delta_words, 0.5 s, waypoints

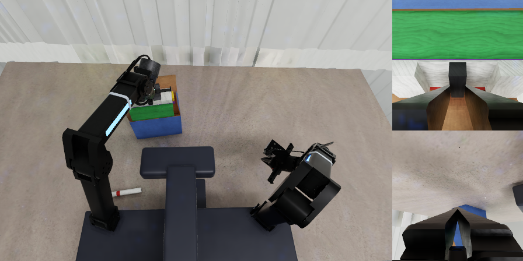R 267 811 327, -56 71 42, -60 -1 -80, 0. L -176 714 560, -9 85 52, -99 -1 -16, 18. Camera 945, 1 87 49, 100 -1 0

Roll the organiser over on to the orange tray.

R near 1 tipaway 0 L right 2 down 4 near 2 tipaway 1 close 18
